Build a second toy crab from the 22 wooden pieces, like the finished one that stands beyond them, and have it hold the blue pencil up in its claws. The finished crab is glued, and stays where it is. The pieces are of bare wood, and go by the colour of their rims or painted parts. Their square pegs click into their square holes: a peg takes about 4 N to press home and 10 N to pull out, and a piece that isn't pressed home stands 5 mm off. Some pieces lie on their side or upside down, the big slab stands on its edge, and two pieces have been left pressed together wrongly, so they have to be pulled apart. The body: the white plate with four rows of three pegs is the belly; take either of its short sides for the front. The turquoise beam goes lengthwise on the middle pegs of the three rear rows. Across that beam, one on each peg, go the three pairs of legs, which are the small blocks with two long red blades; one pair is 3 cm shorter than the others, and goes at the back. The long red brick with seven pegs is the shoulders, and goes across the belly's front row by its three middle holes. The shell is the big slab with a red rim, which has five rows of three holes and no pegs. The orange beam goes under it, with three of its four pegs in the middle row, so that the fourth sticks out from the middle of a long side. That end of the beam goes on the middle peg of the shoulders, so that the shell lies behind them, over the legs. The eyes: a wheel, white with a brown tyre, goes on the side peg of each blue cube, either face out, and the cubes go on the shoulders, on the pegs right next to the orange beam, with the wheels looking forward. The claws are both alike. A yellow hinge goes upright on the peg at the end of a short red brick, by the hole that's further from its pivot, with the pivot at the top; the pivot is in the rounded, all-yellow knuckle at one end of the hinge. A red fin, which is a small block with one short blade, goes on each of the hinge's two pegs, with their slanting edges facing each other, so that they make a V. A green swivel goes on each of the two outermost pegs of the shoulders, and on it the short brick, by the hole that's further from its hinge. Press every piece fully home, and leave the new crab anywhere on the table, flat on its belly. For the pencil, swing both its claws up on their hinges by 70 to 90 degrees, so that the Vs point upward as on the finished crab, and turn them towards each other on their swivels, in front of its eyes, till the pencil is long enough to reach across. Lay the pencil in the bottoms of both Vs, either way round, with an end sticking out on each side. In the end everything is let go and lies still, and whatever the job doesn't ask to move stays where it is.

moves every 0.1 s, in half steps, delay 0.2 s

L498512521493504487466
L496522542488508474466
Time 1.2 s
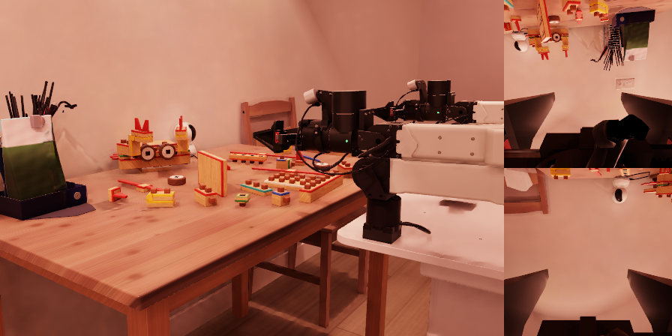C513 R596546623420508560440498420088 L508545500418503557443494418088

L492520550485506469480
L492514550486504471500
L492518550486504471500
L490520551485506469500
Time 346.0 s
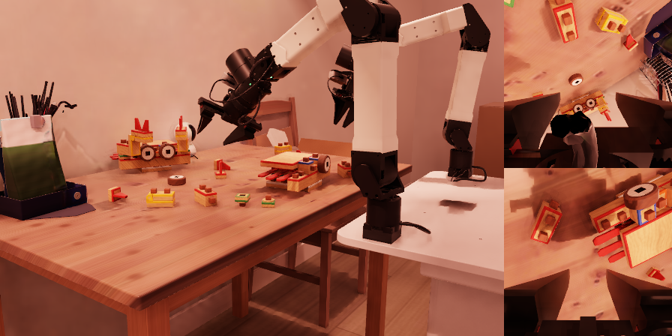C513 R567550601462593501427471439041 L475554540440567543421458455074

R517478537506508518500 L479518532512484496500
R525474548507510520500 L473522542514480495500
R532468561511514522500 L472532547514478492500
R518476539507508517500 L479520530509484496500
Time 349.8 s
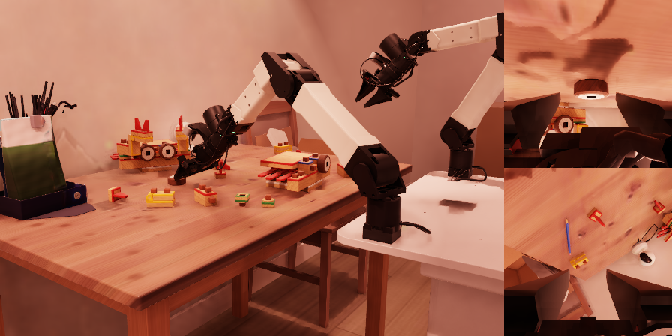C513 R586538632439574530423456453041 L452588582430563534457500410074

L487510507
L495506504
hold
L498500501500502500465
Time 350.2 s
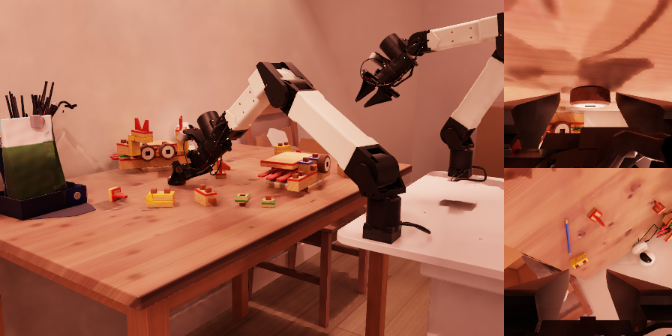C513 R586538632439574530423456453041 L448591584430563534457500410074

L498500501502502499465
L498500501502502499480
L498500501500502500489
L500500500500500500489
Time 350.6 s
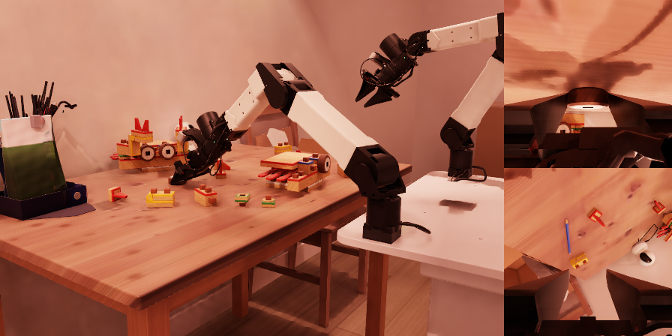C513 R586538632439574530423456453041 L448591584430563534457501410051

L500500500500500500489
L503470498
L505440494
L505440496
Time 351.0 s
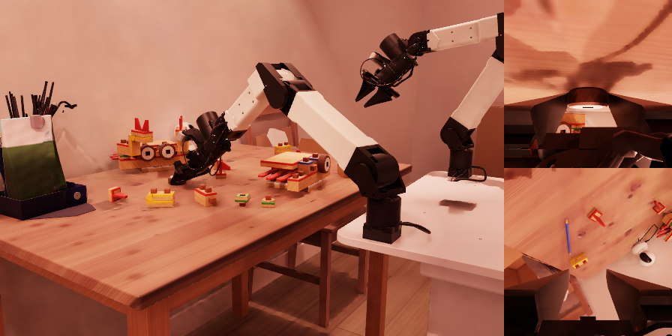C513 R586538632439574530423456453041 L448591584431563534456501410051

L519448482495506504490
L539462462487510502490
L546456457486514505490
L525460477492510506490
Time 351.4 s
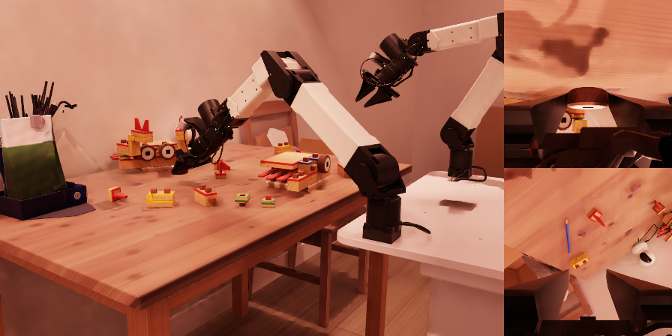C513 R586538632439574530423456453041 L452582579432565533454497411051

L531466478490514507490
L548472468483520507490
L546466472483520507490
L548462475483522510490
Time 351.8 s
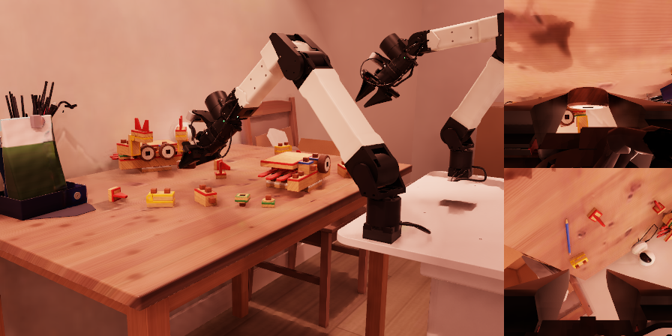C513 R586538632439574530423456453041 L458577573433566533448489416051

L555468467478524511490
L542474477481520508490
L541472478480522510490
L553474467475524510490
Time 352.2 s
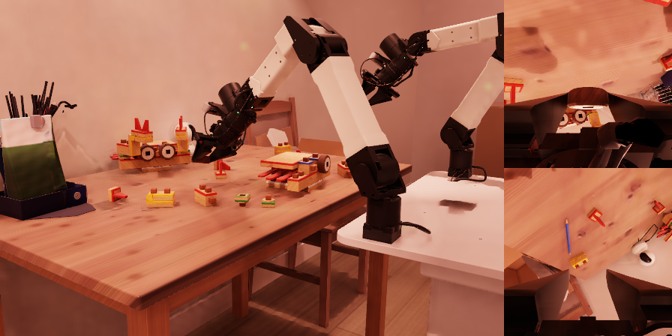C513 R586538632439574530423456453041 L468571567435567535436476428051

L537478476481518508490
L539478479483520510490
L549480469477524512490
L557474466472528513490
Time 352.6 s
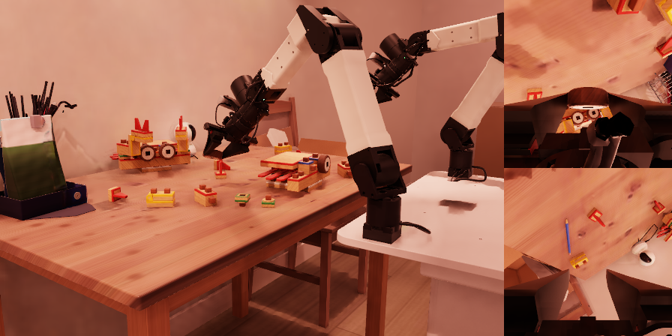C513 R586538632439574530423456453041 L476568561437569535428464441051

L559474472472532513490
L558478471472532513490
L555480470471530514490
L554482473471530514490
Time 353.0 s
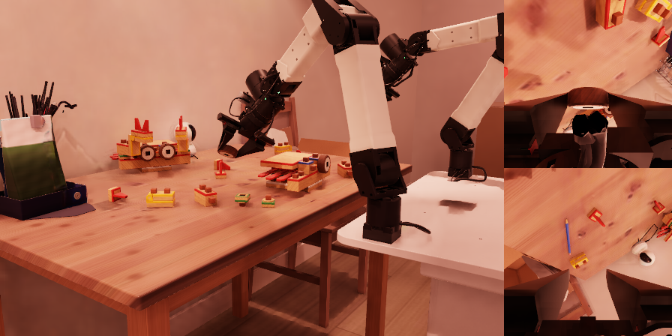C513 R586538632439574530423456453041 L487564555439571536421450464051

L553484474472530513490
L532488482483520507490
L528490484486518508490
L531490485484518509490
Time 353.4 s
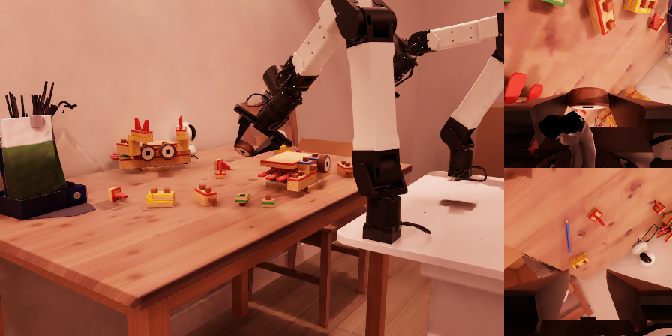C513 R586538632439574530423456453041 L495562551441572535420441486051

L532488487484518509490
L520490490489512505490
L516492491491510504490
L516492491492510506490
